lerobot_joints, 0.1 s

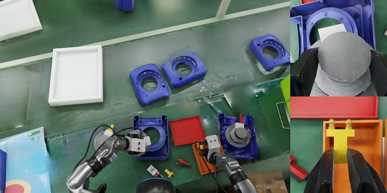R joints -14 -78 21 -7 89 38 -2, 255 -249 69, 48 23 -85, 17 -97 -17, 13. L joints -71 66 -57 -17 -28 31 -49, 284 44 152, 14 -60 -79, -95 15 -28, 52. Camera 47 34 1167, 42 -2 -91, -6 -100 0
{"right_j1.pos": -13.5, "right_j2.pos": -78.0, "right_j3.pos": 20.6, "right_j4.pos": -7.1, "right_j5.pos": 89.0, "right_j6.pos": 37.8, "right_j7.pos": -1.8, "right_grip.pos": 16, "left_j1.pos": -71.2, "left_j2.pos": 65.7, "left_j3.pos": -56.7, "left_j4.pos": -17.4, "left_j5.pos": -28.2, "left_j6.pos": 31.3, "left_j7.pos": -49.3, "left_grip.pos": 63}

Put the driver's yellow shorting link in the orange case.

{"right_j1.pos": -13.1, "right_j2.pos": -78.3, "right_j3.pos": 20.9, "right_j4.pos": -6.4, "right_j5.pos": 88.9, "right_j6.pos": 38.3, "right_j7.pos": -1.8, "right_grip.pos": 0, "left_j1.pos": -71.2, "left_j2.pos": 65.7, "left_j3.pos": -56.7, "left_j4.pos": -17.4, "left_j5.pos": -28.2, "left_j6.pos": 31.3, "left_j7.pos": -49.3, "left_grip.pos": 14}
